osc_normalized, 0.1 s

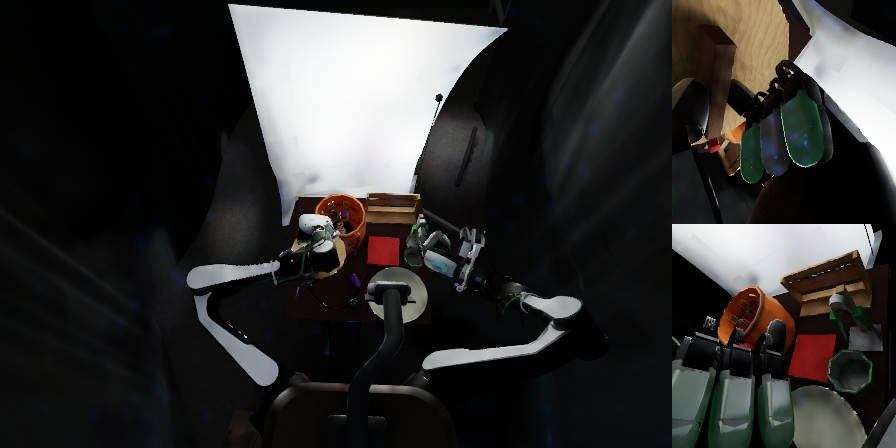R 423 -253 250, 76 -17 -63, -9 -98 15, 94, tips 40 132 71, 42 10 78, 22 76 6, 35 73 -11, 48 73 -25. L 383 110 196, -2 -27 -96, 96 27 -10, 14, tips 32 -89 70, 31 -49 73, 20 -73 13, 36 -71 1, 49 -73 -16. Camera -149 27 1256, 51 2 -86, 2 -100 -2

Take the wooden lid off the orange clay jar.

[0.000, 0.000, 0.000, 0.000, 0.000, 0.000, -1.00, 0.000, 0.000, 0.000, 0.000, 0.000, 0.000, 0.000, 0.000, 0.000, 0.000, 0.000, 0.000, 0.000, 0.000, 0.000, -0.042, 0.015, -0.083, 0.002, -0.005, -0.069, 1.00, 0.000, 0.000, 0.000, 0.000, 0.000, 0.000, 0.000, 0.000, 0.000, 0.000, 0.000, 0.000, 0.000, 0.000, 0.000]
